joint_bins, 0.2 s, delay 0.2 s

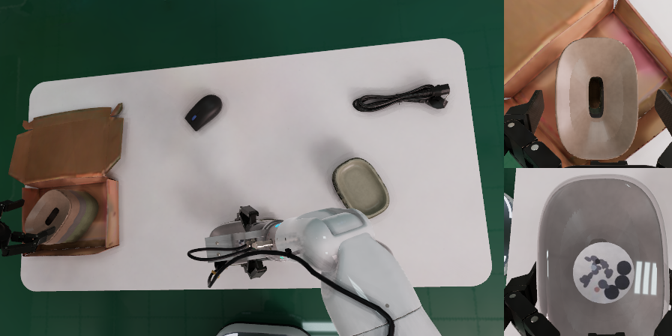R joints 93 -70 -72 46 -86 -73 7, 395 -45 71, -8 44 -89, 99 17 -1, 100. L joints -84 24 55 -56 83 66 -37, 450 425 140, 36 -25 -90, -57 -82 0, 102. Camera 456 -200 894, 13 16 -98, 2 -99 -16

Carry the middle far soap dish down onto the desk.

125 117 117 166 100 141 195 215 128 128 128 128 128 128 128 255
